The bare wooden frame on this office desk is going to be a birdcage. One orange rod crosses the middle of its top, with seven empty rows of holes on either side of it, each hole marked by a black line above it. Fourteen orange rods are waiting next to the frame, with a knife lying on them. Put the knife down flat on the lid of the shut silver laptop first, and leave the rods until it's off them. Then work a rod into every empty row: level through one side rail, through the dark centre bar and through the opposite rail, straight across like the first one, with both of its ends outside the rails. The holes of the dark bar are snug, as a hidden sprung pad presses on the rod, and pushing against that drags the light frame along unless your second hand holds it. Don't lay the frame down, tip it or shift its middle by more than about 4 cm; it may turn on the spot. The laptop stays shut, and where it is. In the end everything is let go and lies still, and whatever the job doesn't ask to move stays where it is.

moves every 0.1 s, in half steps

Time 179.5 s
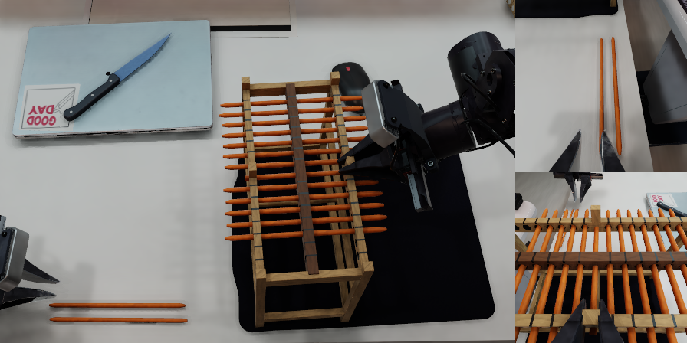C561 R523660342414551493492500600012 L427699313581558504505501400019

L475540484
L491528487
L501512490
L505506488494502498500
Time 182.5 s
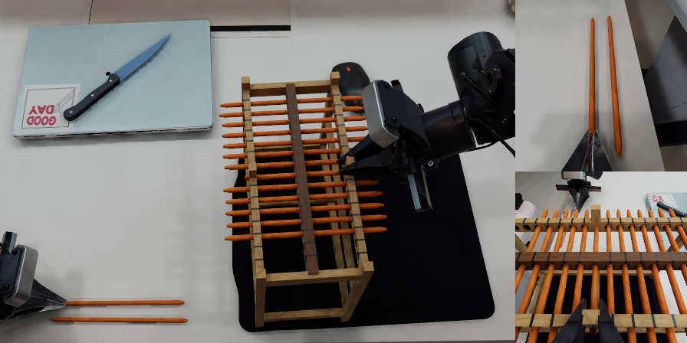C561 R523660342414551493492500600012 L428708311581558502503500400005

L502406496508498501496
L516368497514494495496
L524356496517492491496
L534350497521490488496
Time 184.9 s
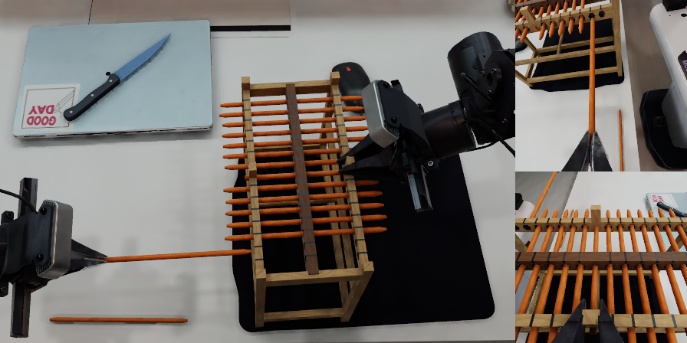C561 R523660342414551493492500600012 L452665311582555517509518402005

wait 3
L500502502
L500504504
L502504504
L504502504
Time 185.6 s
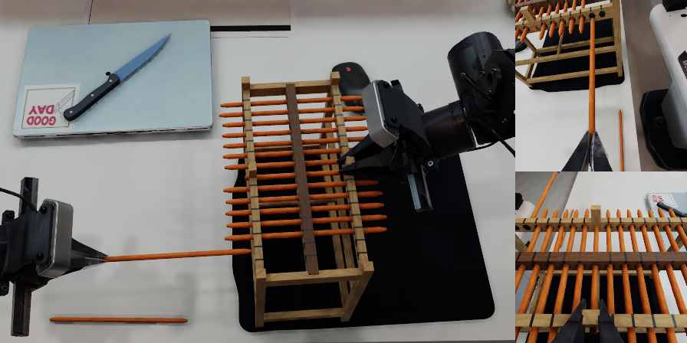C561 R523660342414551493492500600012 L452665312582555517508518402005

L504502502
L504502500
L504502500
L506502500
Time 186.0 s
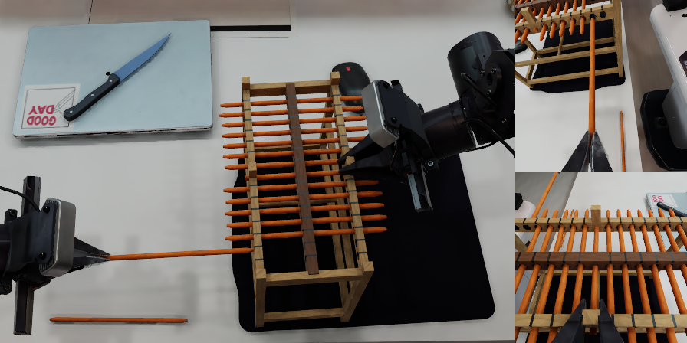C561 R523660342414551493492500600012 L453665312582555517508518402005

L506500500
L504500498
L504502498
L504502500
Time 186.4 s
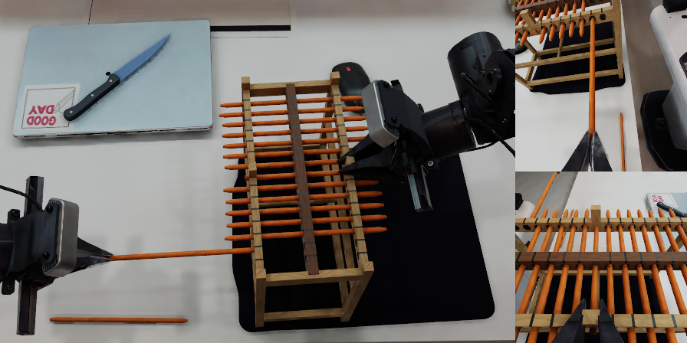C561 R523660342414551493492500600012 L454665312582555517508518402005

L504502500
L504502500
L502502500
hold
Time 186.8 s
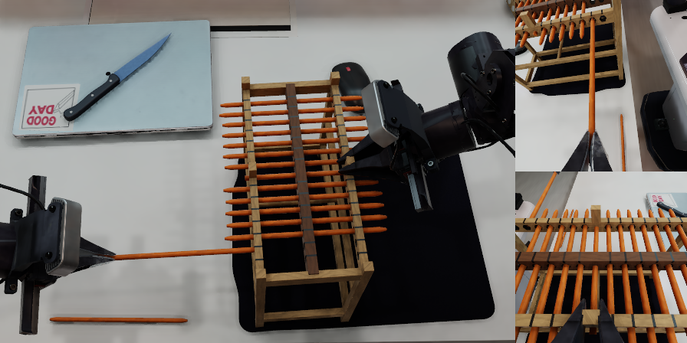C561 R523660342414551493492500600012 L455665312582554517508518402005

hold
hold
hold
hold
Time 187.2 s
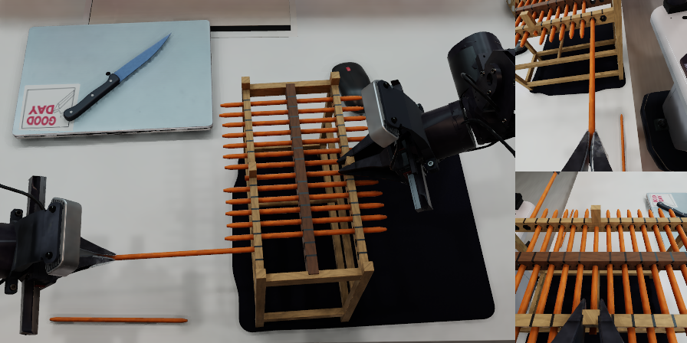C561 R523660342414551493492500600012 L455665312582554517508518402005

hold
L512502499
L526500500500498504496
L540496501
L548496502498496504496
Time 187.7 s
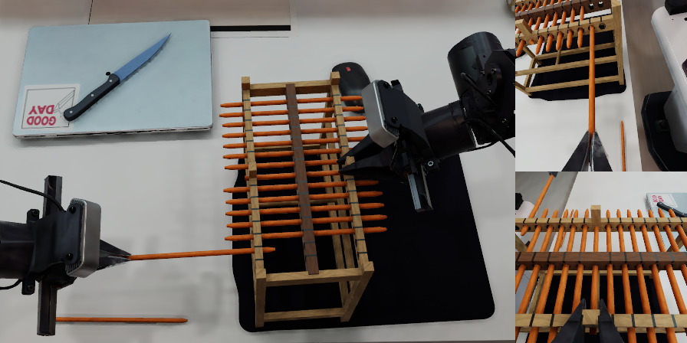C561 R523660342414551493492500600012 L460664312581556518508519402005

L546498504498496504496
L542500505
L540502505
L538502505
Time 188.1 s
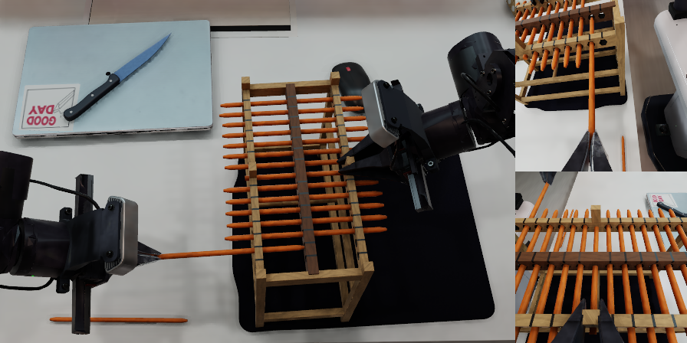C561 R523660342414551493492500600012 L469664312580557518509518402005

L542502505
L546502506
L554500506
L556500506
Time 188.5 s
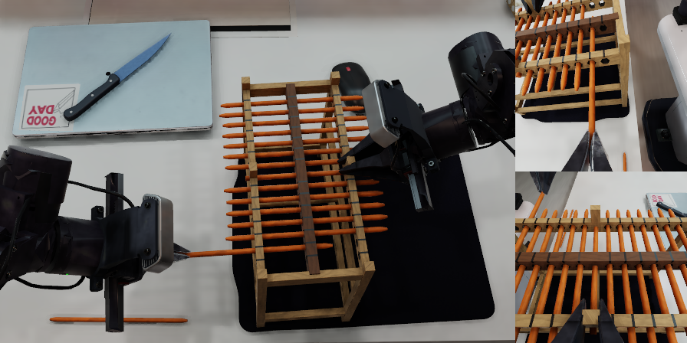C561 R523660342414551493492500600012 L477664313580557518510518402005

L558500506
L558498508
L558500508
L558498506
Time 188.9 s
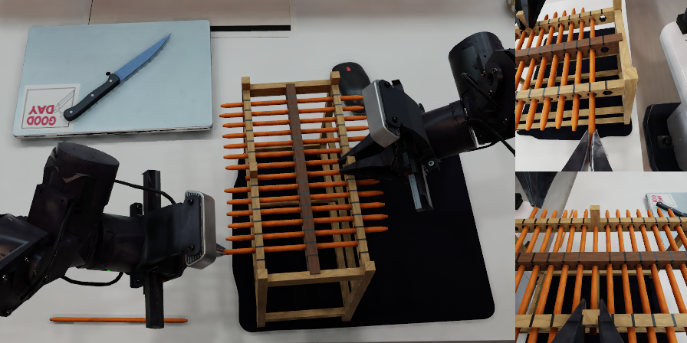C561 R523660342414551493492500600012 L488664314580558518509518402005

L548500506
L536500505
L520500504
L510500503
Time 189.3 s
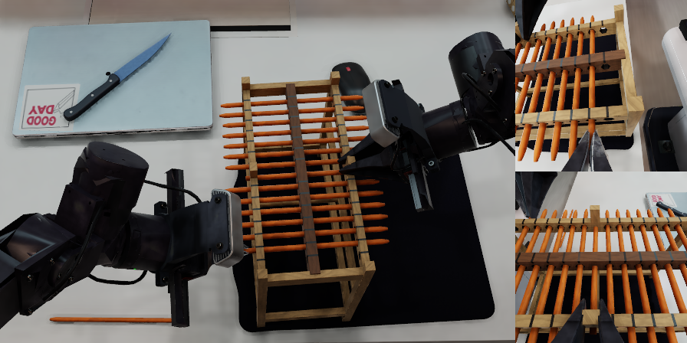C561 R523660342414551493492500600012 L493664314580558518510518402005

L506500502
L506500502
L504500502
hold
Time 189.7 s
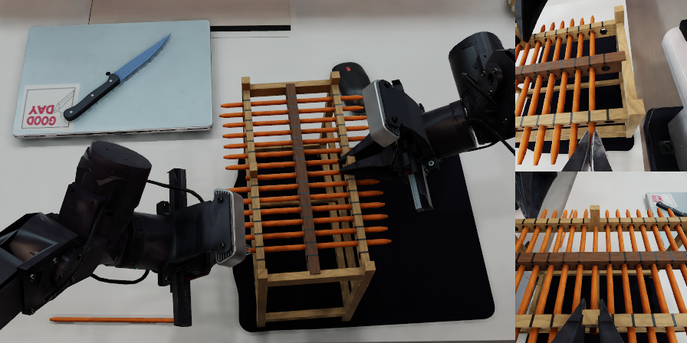C561 R523660342414551493492500600012 L493664314580558518509518402005

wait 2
L500500502500500500514
L500500502500500500507
hold
L498496502
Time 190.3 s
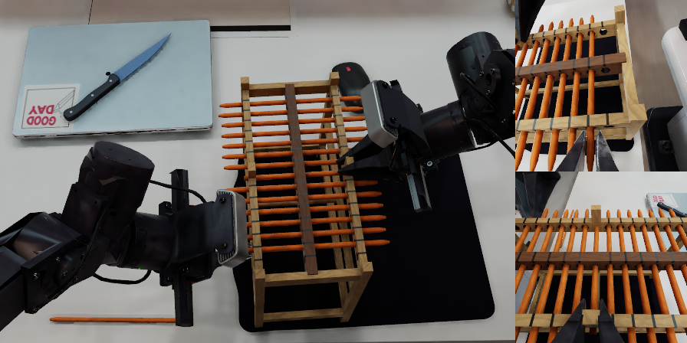C561 R522660342414551493492500600012 L494665314580558518509517402012

L498496502
L498496502
L498496502
L486496499
L474498498
L446506492
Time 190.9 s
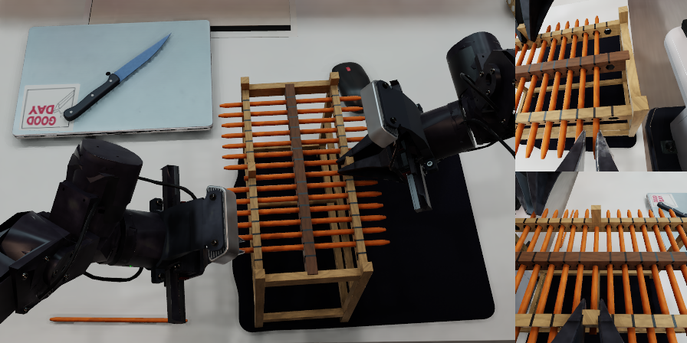C561 R522660342414551493492500600012 L490663315580557519510519402012

L427518484
L403538482492504501500
L393552478486508499500
L388562473482510499507
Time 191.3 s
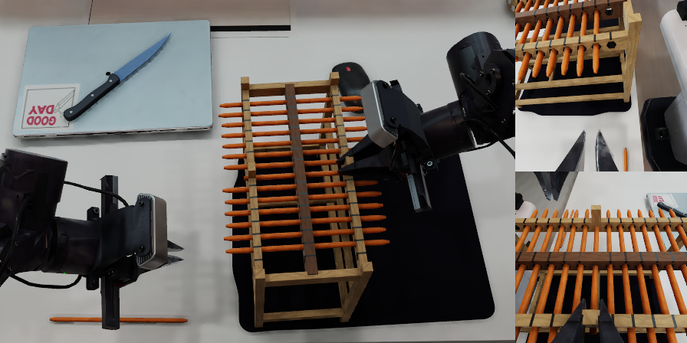C561 R522660342414551493492500600012 L471670314579558517511514402013

L392564470482512499508
L396568468482514497505
L398568468482514495500
L400566470486512495500
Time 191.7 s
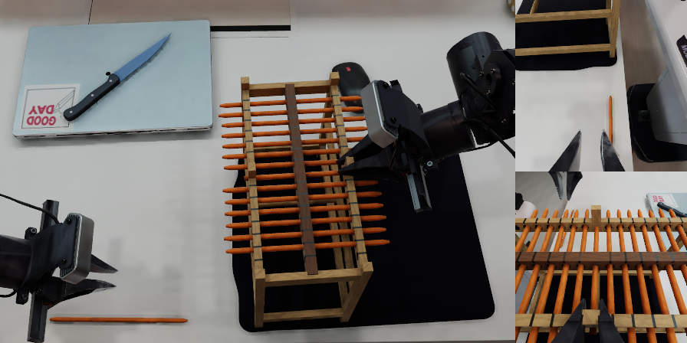C561 R523660342414551493492500600012 L449683311580560507507503400019

L402564470488512495500
L408568473492510495500
L414572473496508498500
L436564477498506498500
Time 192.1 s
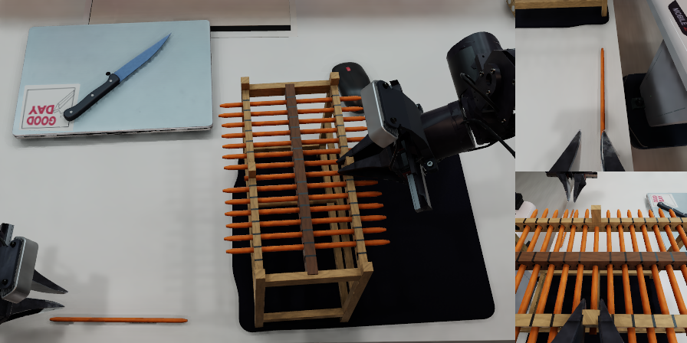C561 R523660342414551493492500600012 L431697308581559504504500400019

L451556480
L475538486
L491526489
L501512490
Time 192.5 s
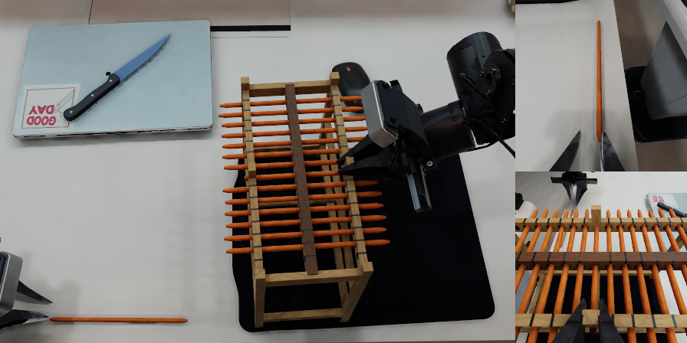C561 R523660342414551493492500600012 L425704308581559503503501400019

L505504488
L507500489494500496500
L507498489494500496500
L507498489494500496500
L507498489494500496500
L507498490494500496500
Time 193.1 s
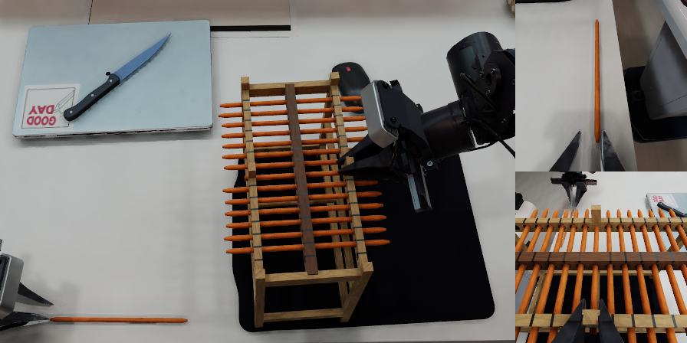C561 R523660342414551493492500600012 L426704307581558502502501400019

L504498494
L502498496
hold
hold
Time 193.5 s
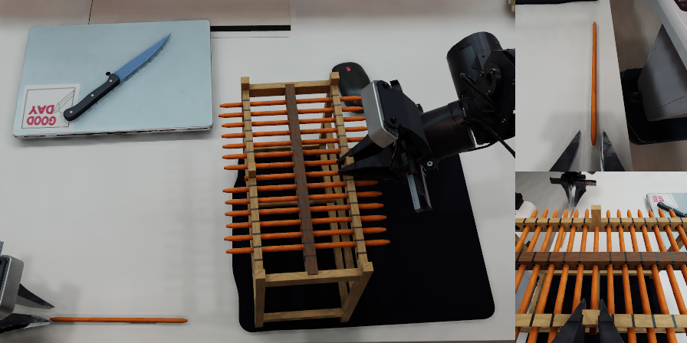C561 R523660342414551493492500600012 L426704306582558501502499400019

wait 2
L506506500500500500495
L512514501500500500495
L516526503
L518532505
